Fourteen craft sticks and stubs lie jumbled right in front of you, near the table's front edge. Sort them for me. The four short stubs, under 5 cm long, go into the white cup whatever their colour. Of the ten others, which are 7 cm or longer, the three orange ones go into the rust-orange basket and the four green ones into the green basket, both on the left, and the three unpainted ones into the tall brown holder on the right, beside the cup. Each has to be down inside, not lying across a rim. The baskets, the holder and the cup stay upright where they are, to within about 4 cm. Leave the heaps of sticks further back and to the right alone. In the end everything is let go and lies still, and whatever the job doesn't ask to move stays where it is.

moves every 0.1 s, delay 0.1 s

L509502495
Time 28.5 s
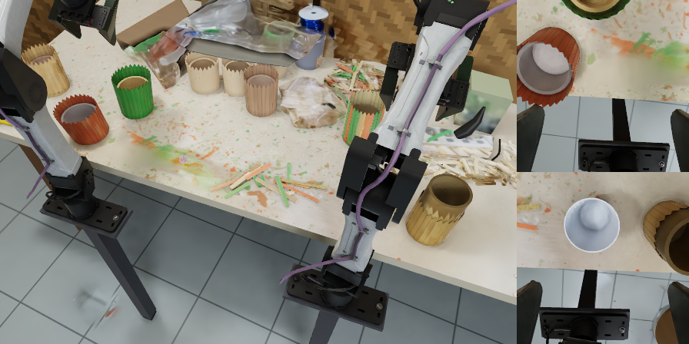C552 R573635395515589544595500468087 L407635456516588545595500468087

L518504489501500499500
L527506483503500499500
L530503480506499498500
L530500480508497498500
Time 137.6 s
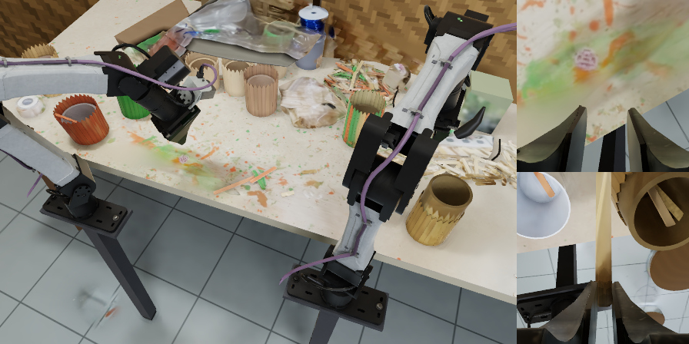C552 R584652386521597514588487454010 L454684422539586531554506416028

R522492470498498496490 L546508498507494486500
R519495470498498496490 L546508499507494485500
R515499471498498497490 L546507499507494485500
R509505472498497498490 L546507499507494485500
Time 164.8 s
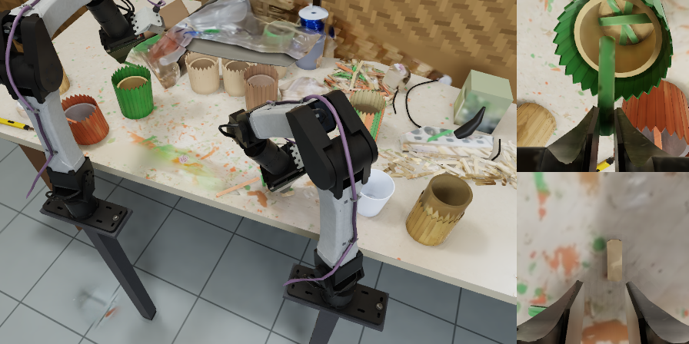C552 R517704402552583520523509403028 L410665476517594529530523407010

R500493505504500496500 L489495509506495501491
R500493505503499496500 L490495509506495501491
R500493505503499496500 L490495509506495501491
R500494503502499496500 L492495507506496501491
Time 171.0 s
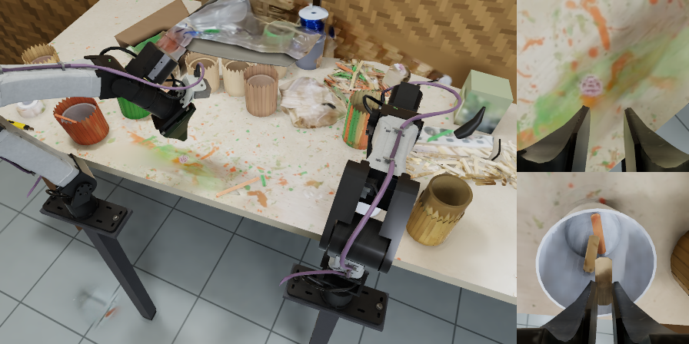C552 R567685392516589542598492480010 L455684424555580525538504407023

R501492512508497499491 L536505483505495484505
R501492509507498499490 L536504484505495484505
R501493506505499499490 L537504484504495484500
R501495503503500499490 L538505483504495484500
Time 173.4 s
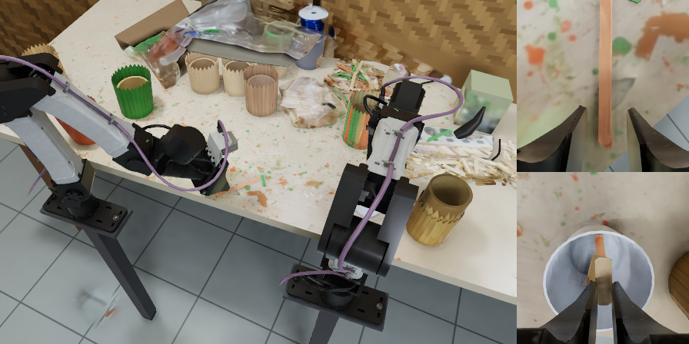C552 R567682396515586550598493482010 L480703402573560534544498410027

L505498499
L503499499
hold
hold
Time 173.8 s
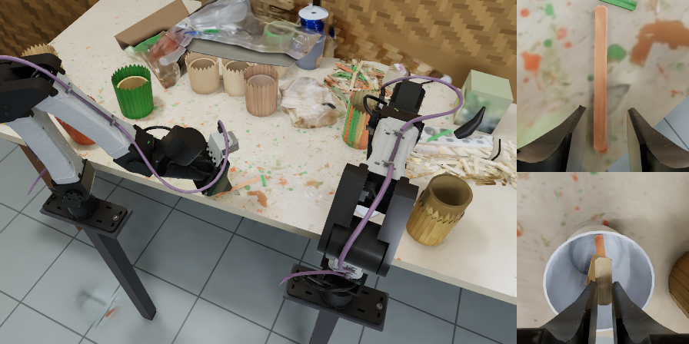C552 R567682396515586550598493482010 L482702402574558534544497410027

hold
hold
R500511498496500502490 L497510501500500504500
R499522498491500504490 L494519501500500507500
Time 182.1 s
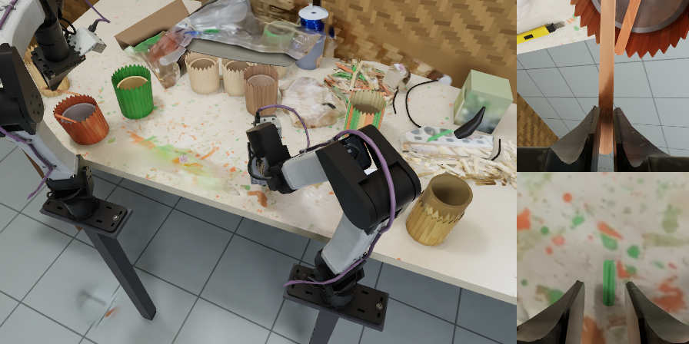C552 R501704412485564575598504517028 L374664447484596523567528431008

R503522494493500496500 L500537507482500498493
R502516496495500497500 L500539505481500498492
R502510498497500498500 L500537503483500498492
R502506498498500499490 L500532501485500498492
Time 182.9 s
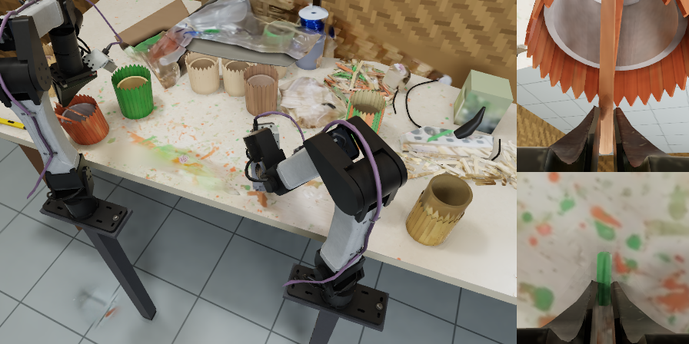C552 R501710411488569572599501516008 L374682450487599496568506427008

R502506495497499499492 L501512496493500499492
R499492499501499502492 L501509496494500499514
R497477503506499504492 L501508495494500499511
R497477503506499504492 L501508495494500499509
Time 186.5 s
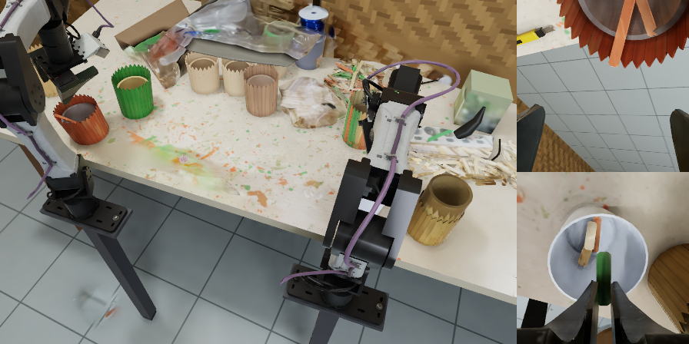C552 R565677394510590543599486505008 L374668448485598516567522430086

R505509499
R504509499
R503507499500498500492
R501504500
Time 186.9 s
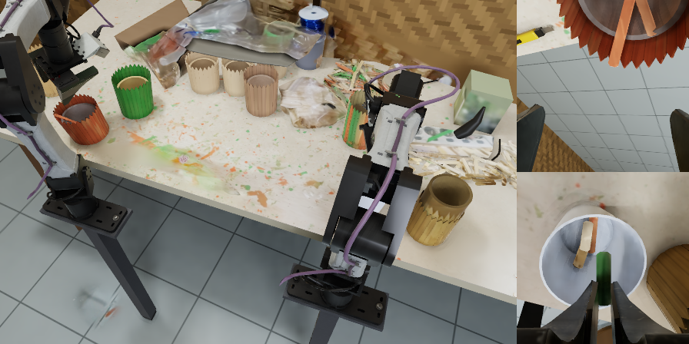C552 R567680394511590542599486505008 L374668448485598516568522430086

R501502500
hold
hold
hold
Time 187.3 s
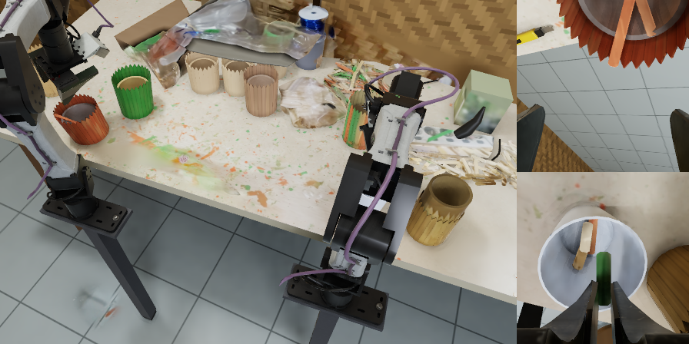C552 R567681394510590542599486505008 L374668448485598516568522430086

hold
hold
hold
hold
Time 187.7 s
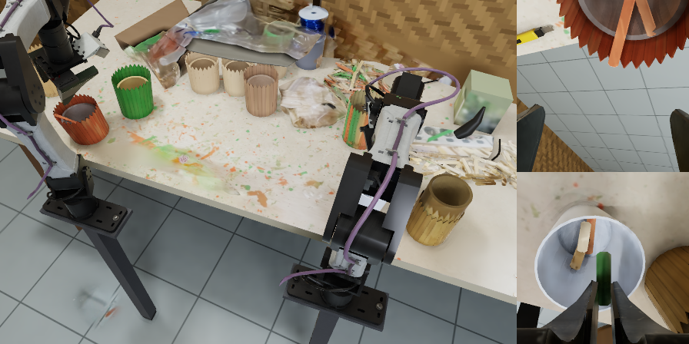C552 R567681394510590542599486506008 L374668448485598516568522430086

hold
hold
hold
R500509499497500502492
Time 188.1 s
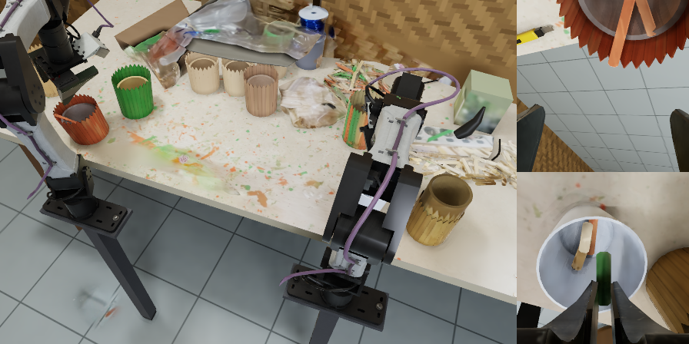C552 R567682394509590542599487507008 L374668448485598516568522430086

R500519498492500504492
R499531497487500506492
R498541496483500507492
R497538494484500507492
R496533493486500506492
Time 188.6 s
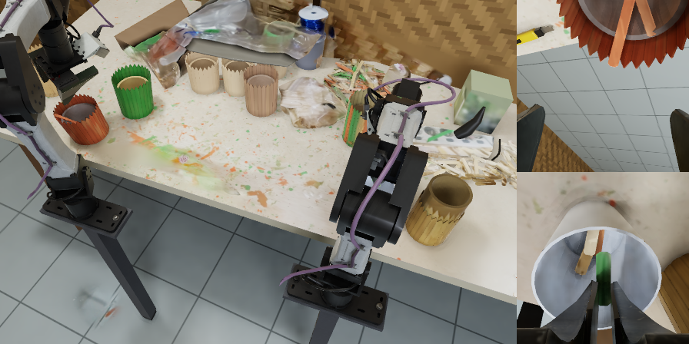C552 R567690393504595531599493508008 L374668448485598516568522430086

R496526493488500505492
R497523493489500504492
R497516494492500503492
R497511495494500502492
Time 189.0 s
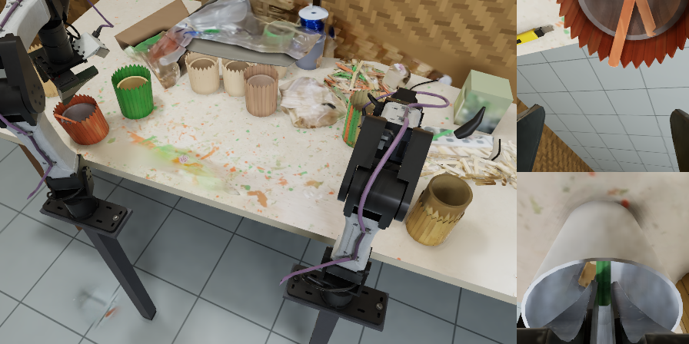C552 R566697392500598521600499508008 L374668448485598516568522430086

R497507495495500502514
R497507495495500502511
R498499497498500500508
R499491499502500499500
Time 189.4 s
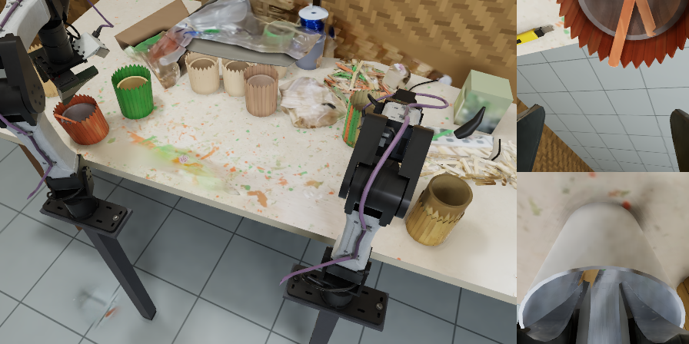C552 R566698392499598520600499508019 L374668448485598516568522430086

R500477502508500496500
R501464504513500494500
R501456504517500492500
R500455502517500492500
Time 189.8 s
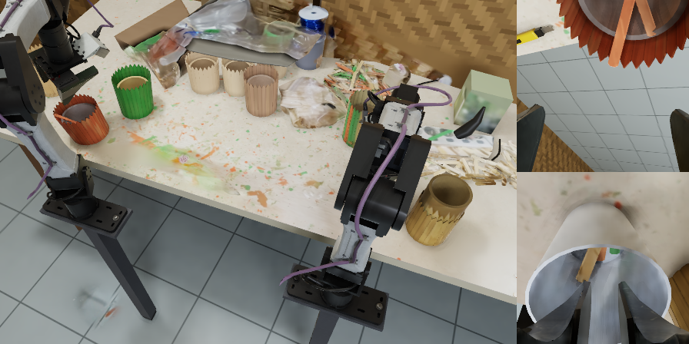C552 R567691394504595530599494508019 L374668448485598516568522430086

R499458499516500492540
R498459497516500493540
R497464495514500494540
R497469495512500495529
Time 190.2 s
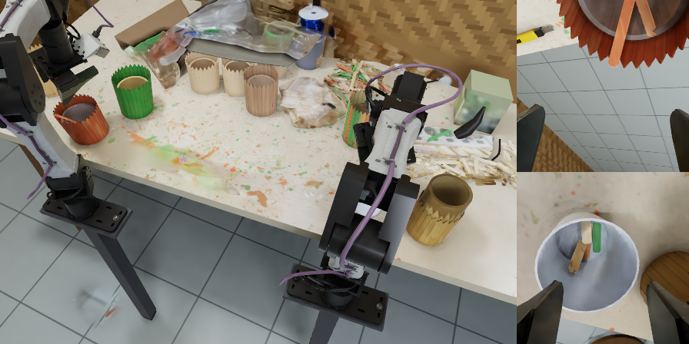C552 R567677395512586549598483505061 L374668448485598516568522430086

R497482495506500497521
R498492496502500499507
R498498497
R498499497
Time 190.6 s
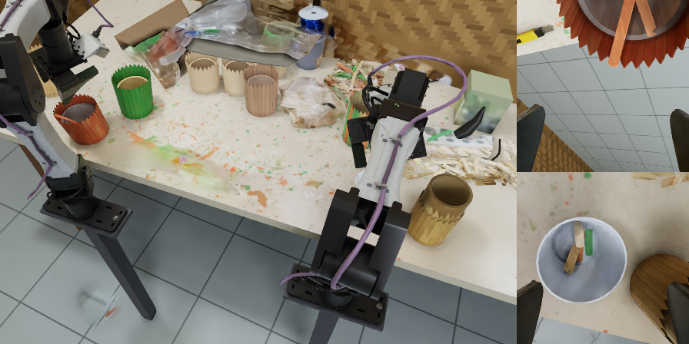C552 R567671394515581556598479504086 L374668448485598516568522430086

R498499497
R498499497
R498499497
R499499498
R499498499
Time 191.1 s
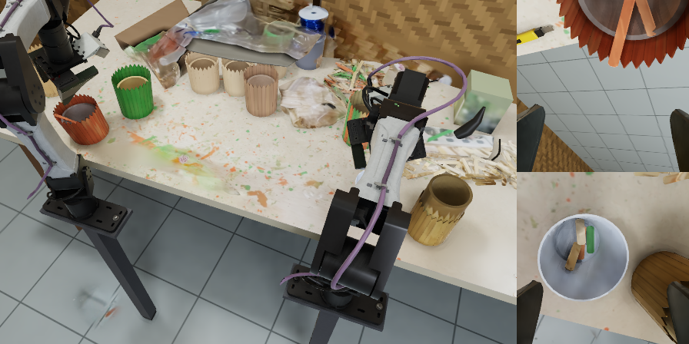C552 R567671394515582556598479504086 L374668448485598516568522430086

hold
hold
hold
hold
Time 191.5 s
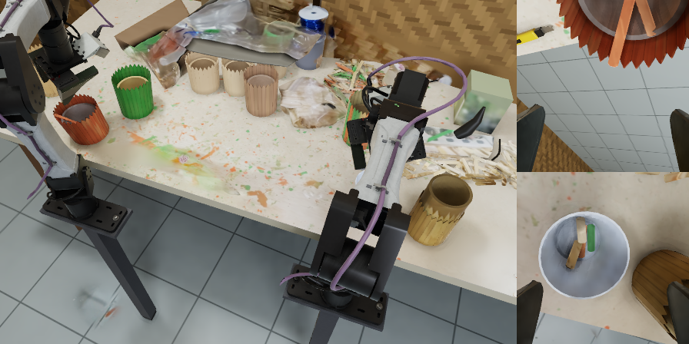C552 R567671393515582555598479504086 L374668448485598516568522430086

hold
hold
hold
hold
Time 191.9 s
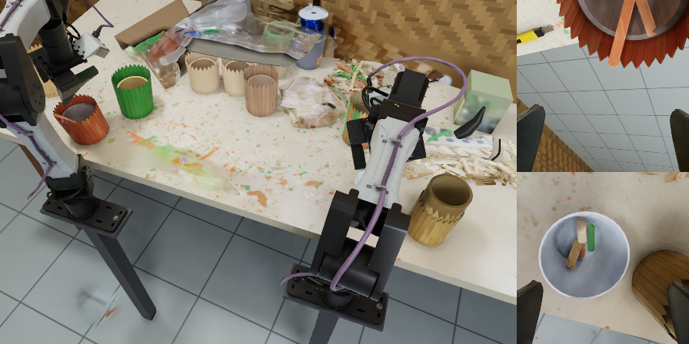C552 R567671393515582555598479504086 L374668448485598516568522430086

hold
hold
hold
hold
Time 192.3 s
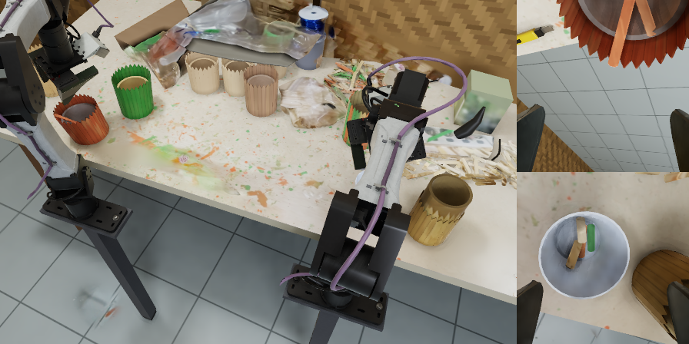C552 R567671393515582555598479504086 L374668448485598516568522430086

hold
hold
hold
hold
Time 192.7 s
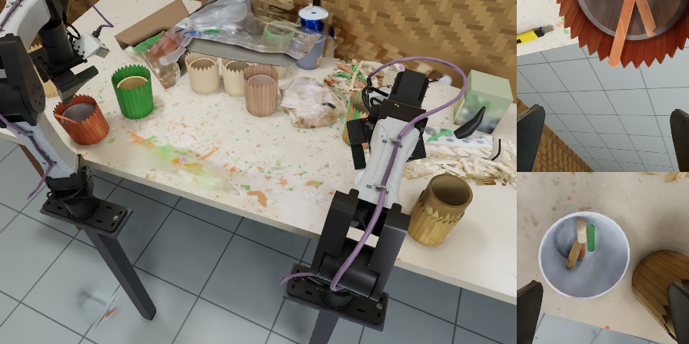C552 R567671393515582555598479504086 L374668448485598516568522430086

done
